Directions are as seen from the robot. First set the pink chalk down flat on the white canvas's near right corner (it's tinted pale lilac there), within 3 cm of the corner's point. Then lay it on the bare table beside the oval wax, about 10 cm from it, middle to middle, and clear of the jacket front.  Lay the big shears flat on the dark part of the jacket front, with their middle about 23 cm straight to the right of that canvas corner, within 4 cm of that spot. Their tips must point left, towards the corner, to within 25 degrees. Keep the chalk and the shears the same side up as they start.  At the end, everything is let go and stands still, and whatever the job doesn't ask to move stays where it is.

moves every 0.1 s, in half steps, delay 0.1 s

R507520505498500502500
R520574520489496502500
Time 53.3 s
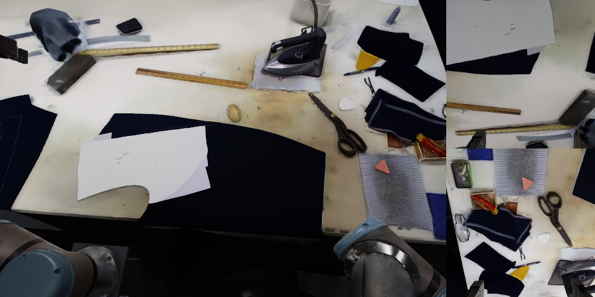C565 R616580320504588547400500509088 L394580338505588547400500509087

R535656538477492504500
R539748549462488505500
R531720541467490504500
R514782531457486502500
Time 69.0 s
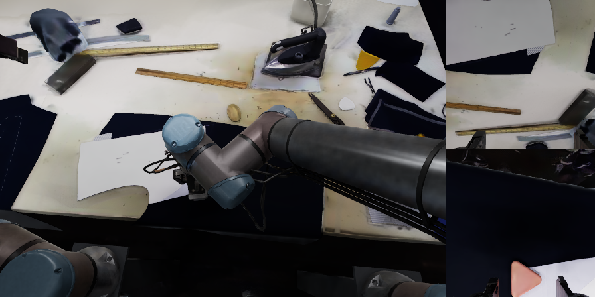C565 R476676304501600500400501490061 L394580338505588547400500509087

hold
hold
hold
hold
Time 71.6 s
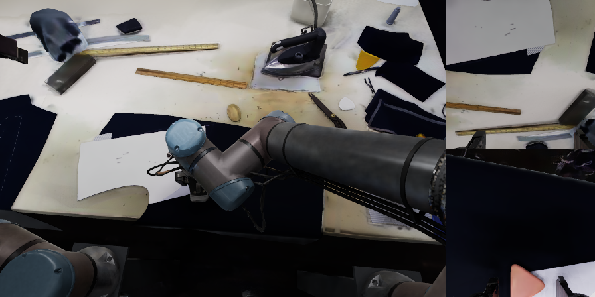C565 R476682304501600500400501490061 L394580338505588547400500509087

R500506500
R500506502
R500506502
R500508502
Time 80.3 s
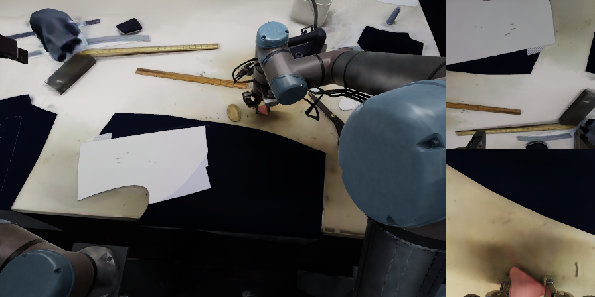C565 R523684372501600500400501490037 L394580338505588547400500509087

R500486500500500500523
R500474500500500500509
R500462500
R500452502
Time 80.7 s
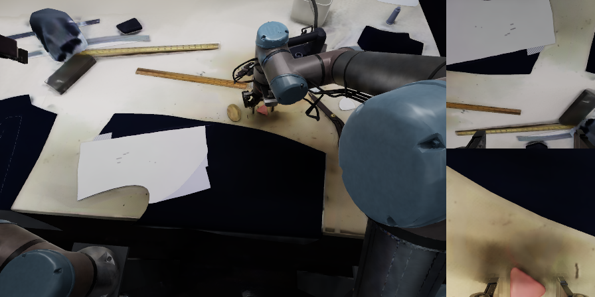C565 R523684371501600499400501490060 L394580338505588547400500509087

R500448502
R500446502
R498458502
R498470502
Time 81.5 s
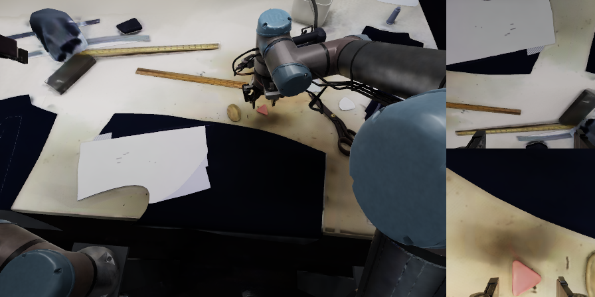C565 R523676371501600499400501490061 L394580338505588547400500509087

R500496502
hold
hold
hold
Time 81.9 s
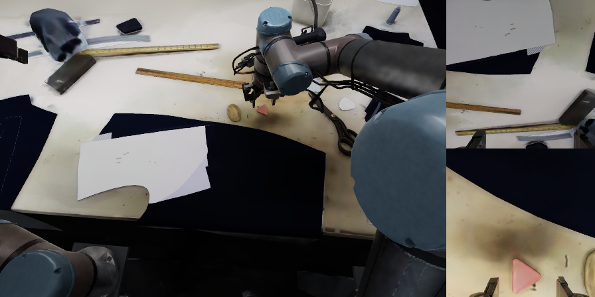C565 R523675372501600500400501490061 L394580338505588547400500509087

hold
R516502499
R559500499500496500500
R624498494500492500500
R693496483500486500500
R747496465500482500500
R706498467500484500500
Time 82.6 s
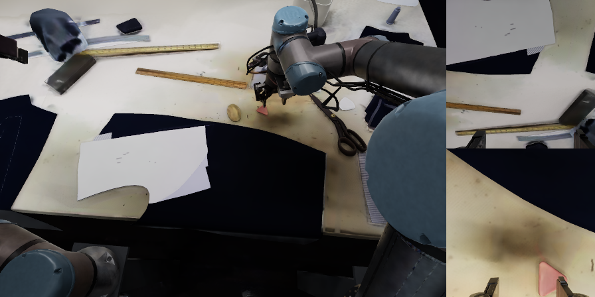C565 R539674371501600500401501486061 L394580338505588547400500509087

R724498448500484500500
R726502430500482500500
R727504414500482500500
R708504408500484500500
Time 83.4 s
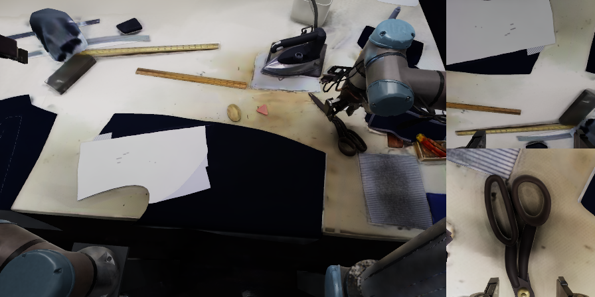C565 R584674357501600500403501474061 L394580338505588547400500509087

R516502489
R507502493
R505502497
hold
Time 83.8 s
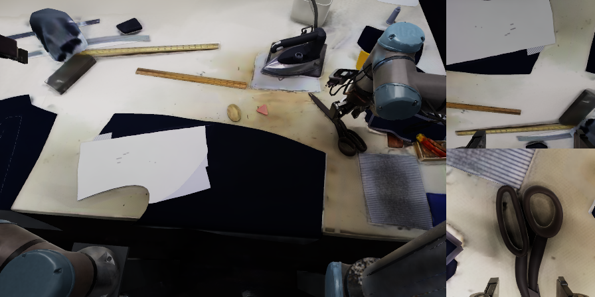C565 R587675355501600500404501473061 L394580338505588547400500509087

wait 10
R500508500
R498514500
R498520500
R498522498
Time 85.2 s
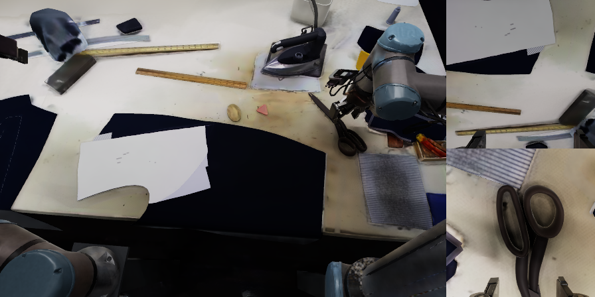C565 R587676355501600500404501473061 L394580338505588547400500509087

R498524498
R498522498
R498520498
R498518498500502500500
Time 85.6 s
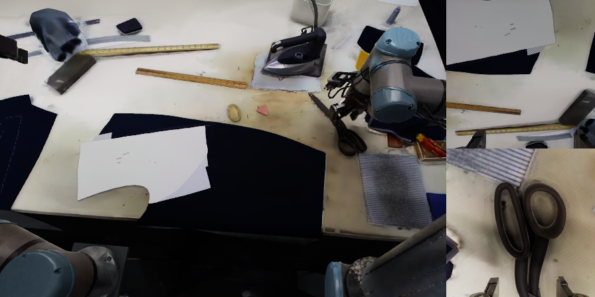C565 R587678355501600500404501473061 L394580338505588547400500509087

R498516498
R500516498
R500514498
R500514498
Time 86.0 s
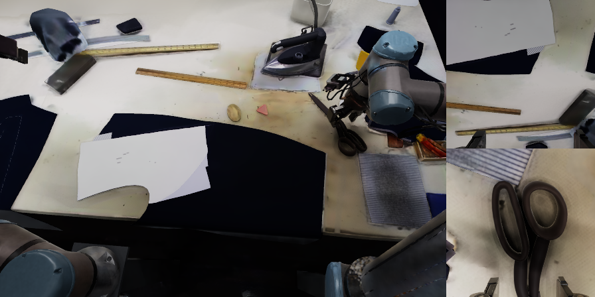C565 R587680355501600500403501474061 L394580338505588547400500509087

R500512500
R500510500
R500510500
R498510498
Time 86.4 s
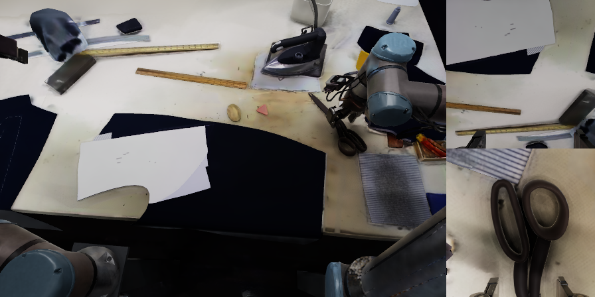C565 R587681355501600500403501474061 L394580338505588547400500509087

R498510498
R498510498
R498510498
R500510498
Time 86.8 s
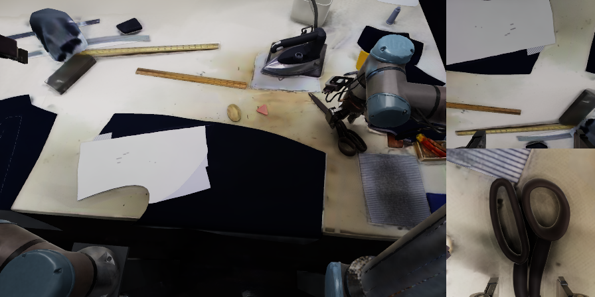C565 R586682355501600500403501474061 L394580338505588547400500509087

R500510498
R500508498
R500508498
R500506498
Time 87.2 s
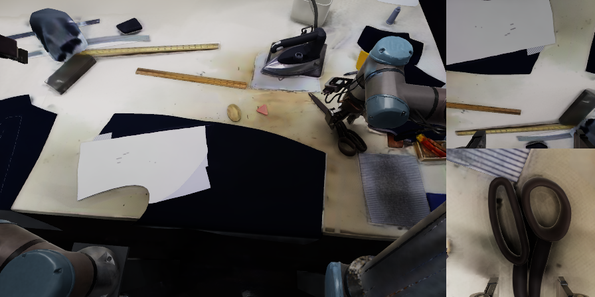C565 R586683355501600500403501474061 L394580338505588547400500509087

hold
hold
hold
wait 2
R500500500500500500460
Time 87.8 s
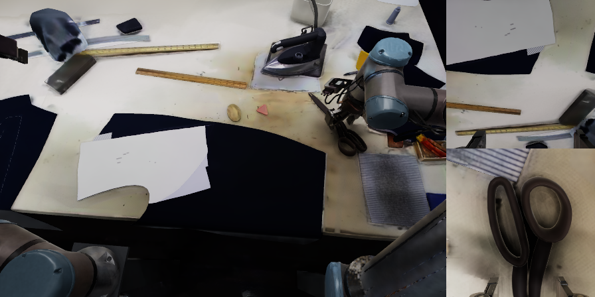C565 R586684355501600500403501474061 L394580338505588547400500509087

R500500500500500500460
R500500500500500500460
hold
R500500500500500500460
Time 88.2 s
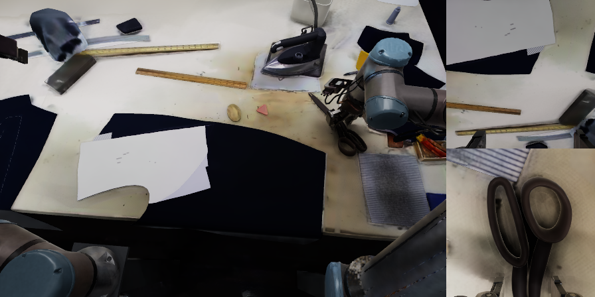C565 R586684355501600500403501474037 L394580338505588547400500509087

R500498502500500500464
R500498502500500500467
R500498502500500500467
R500500500500500500467
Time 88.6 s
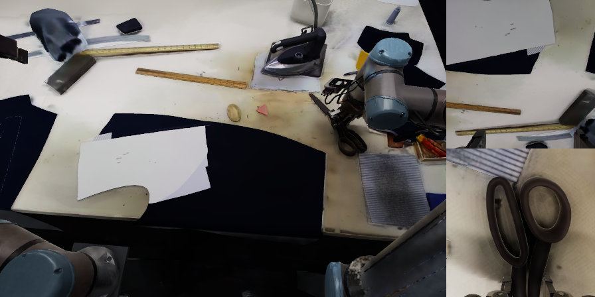C565 R586684355501600500403501474034 L394580338505588547400500509087

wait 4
R500488500
R500476500
R500464500
R500454502
R500450502
R500448502
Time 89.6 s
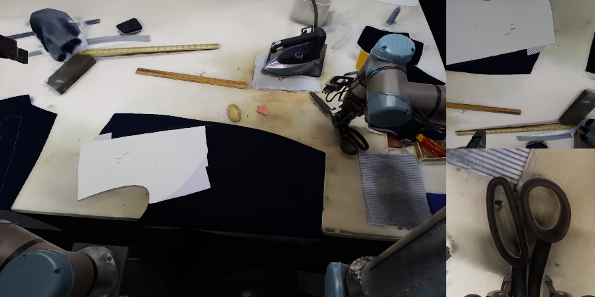C565 R586680355501600500403501474034 L394580338505588547400500509087

R500452500
R500464500
R500476500
R500486500
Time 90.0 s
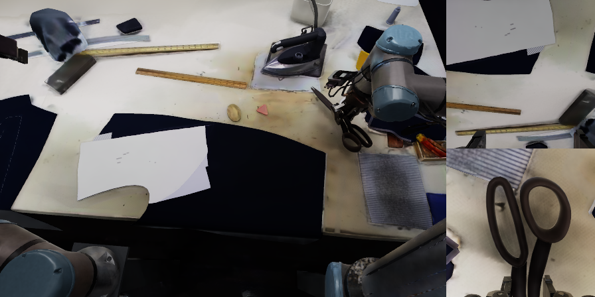C565 R586676355501600500403501474034 L394580338505588547400500509087

R500492500
R500496500
hold
hold
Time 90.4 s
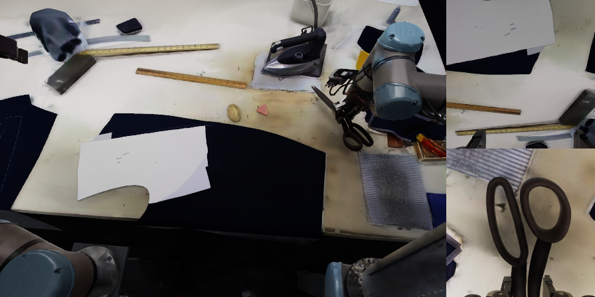C565 R586674355501600500403501474034 L394580338505588547400500509087

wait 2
R485502491500494500490
R448502465500474500490
R395502422498446500490
R342502371498416500490
R305506321498390500490
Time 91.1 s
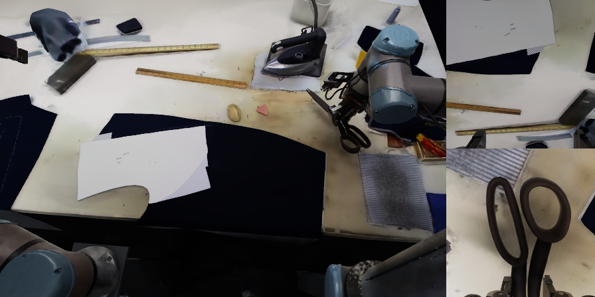C565 R579674349501600500408501461034 L394580338505588547400500509087

R339506346500408500490
R337510315500396500490
R346516297500390500490
R384514334500412500490
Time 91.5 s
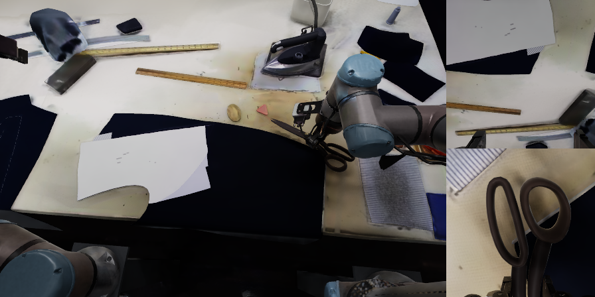C565 R557675329501600500432501426034 L394580338505588547400500509087

R392516322500408500490
R414518334500416500490
R432516358500428500490
R455512397500448500490
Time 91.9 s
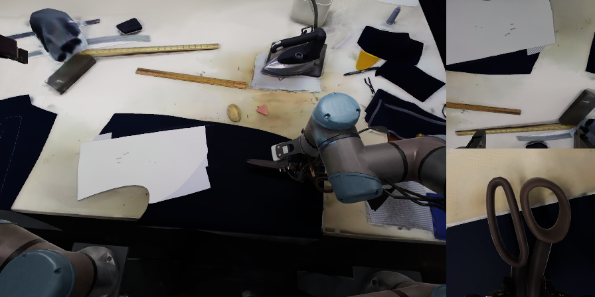C565 R546676311500600500460501408034 L394580338505588547400500509087

R474508436500468500490
R489506465498484500490
R495504483498492500490
R498502491
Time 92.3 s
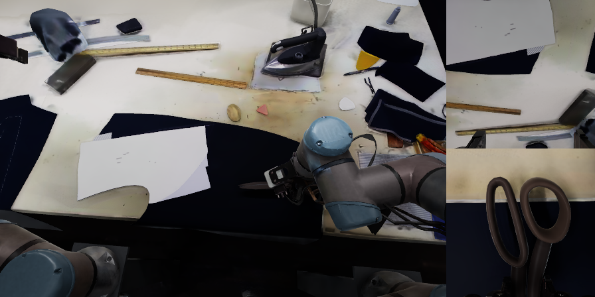C565 R542677301500600501476501403034 L394580338505588547400500509087

R499502494
R499502496
hold
hold
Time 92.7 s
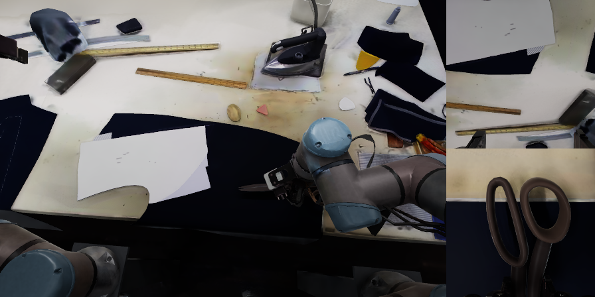C565 R541678300500600500478500403034 L394580338505588547400500509087

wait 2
R502504502
R502508502
R502512502
R502514502
R500514500
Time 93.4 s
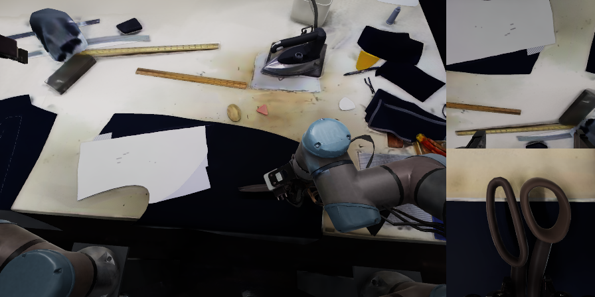C565 R541678300501600500478500403034 L394580338505588547400500509087

R500512500
R500512500
R500510500
R500510502
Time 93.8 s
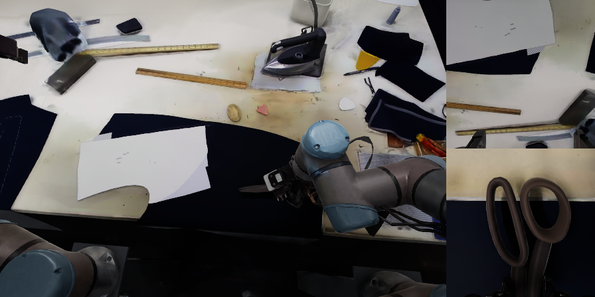C565 R542680300501600500478500403034 L394580338505588547400500509087

R500508502
R500508502
R500508500
R500508500
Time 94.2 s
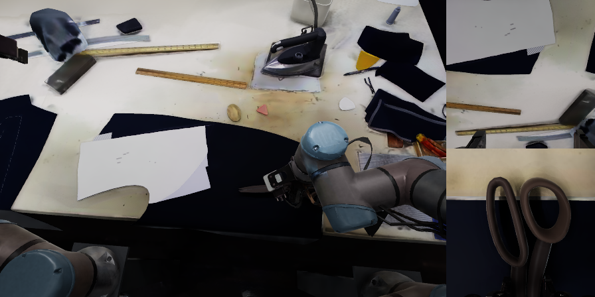C565 R541681300501600500478500403034 L394580338505588547400500509087

R500508500
R500508500
R500508502
R500508502
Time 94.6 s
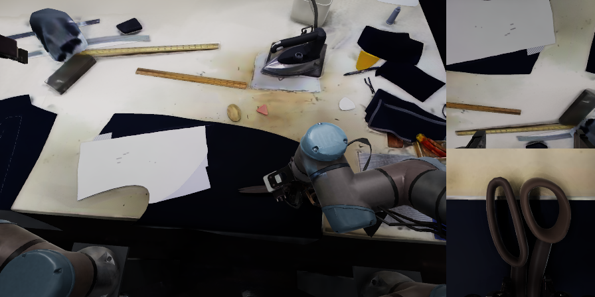C565 R542682300501600500478500403034 L394580338505588547400500509087

R500508502
R500506500
hold
hold
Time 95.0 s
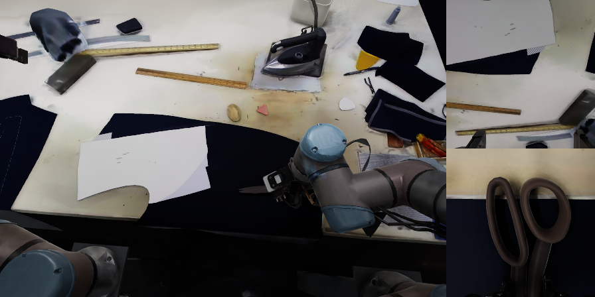C565 R541683300501600500478500403034 L394580338505588547400500509087

hold
hold
R500500502502500500532
R500500502502500500532
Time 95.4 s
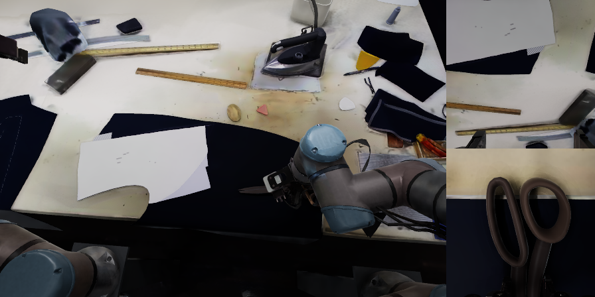C565 R542683300501600500478500403034 L394580338505588547400500509087

R500498502500500500532
R500498500500500500532
R500486500500500500529
R500474500500500500514
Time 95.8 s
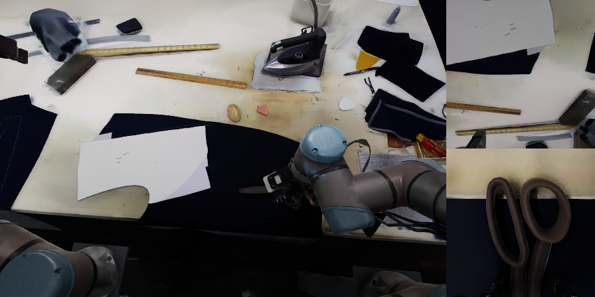C565 R542683300500600500478500403065 L394580338505588547400500509087

R500462502
R500456502
R500452500
R500450500
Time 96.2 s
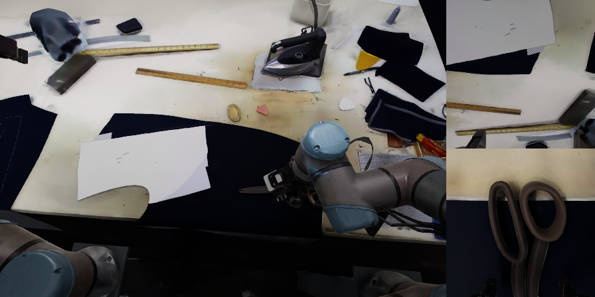C565 R541679300500600500478500403066 L394580338505588547400500509087

R500454500
R500454500
R500454500
R500452500
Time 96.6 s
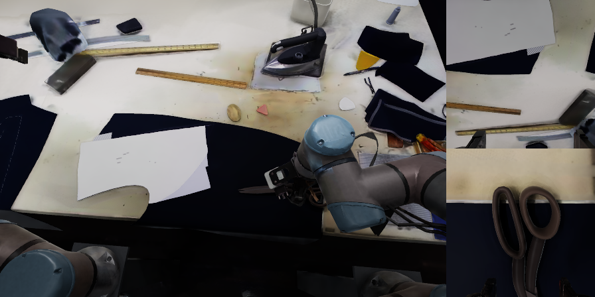C565 R542673300500600500478500403066 L394580338505588547400500509087

R500450502
R500450502
R500448502
R500452500
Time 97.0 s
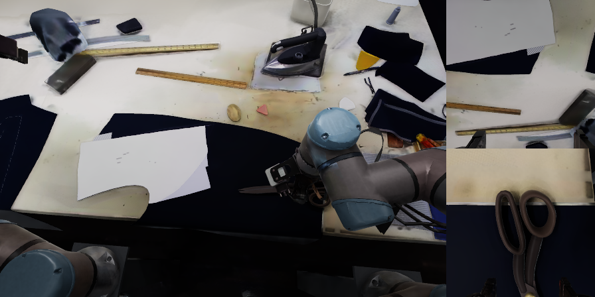C565 R541668300500600500478500403066 L394580338505588547400500509087

R500464500
R500476500
R500486500
R500492500
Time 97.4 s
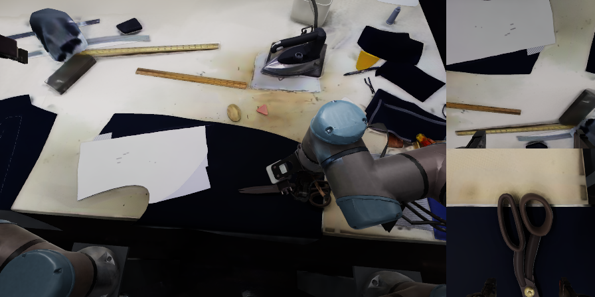C565 R542664300500600500478500403066 L394580338505588547400500509087

hold
hold
hold
hold
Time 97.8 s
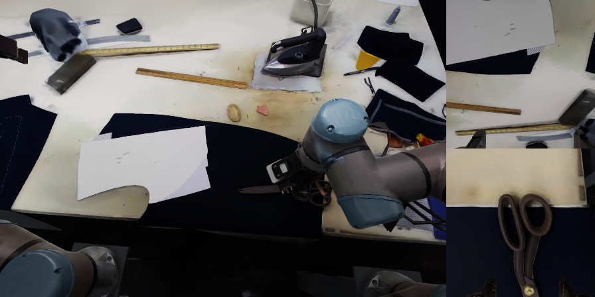C565 R541663300500600500478500403066 L394580338505588547400500509087

hold
hold
hold
hold
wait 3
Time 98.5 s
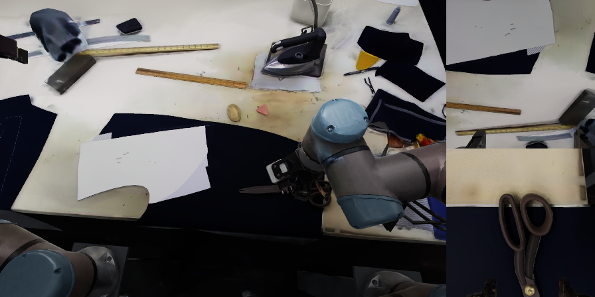C565 R541663300500600500478500403066 L394580338505588547400500509087

hold
hold
hold
hold
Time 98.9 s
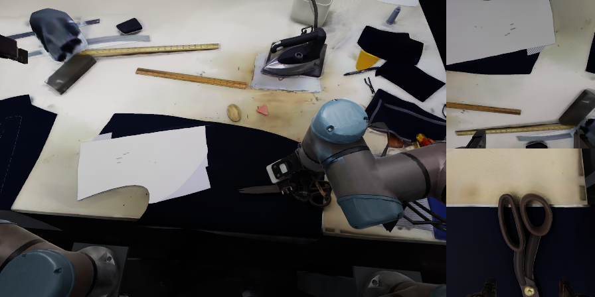C565 R541663300500600500478500403066 L394580338505588547400500509087

hold
hold
hold
hold
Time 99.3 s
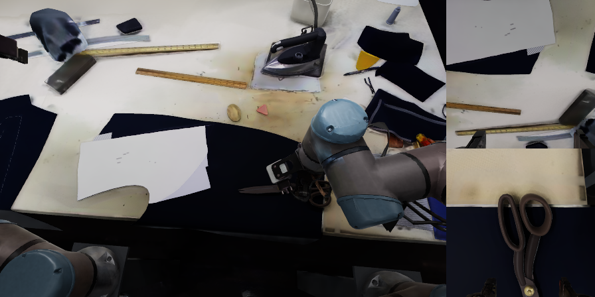C565 R542663300500600500478500403066 L394580338505588547400500509087

done
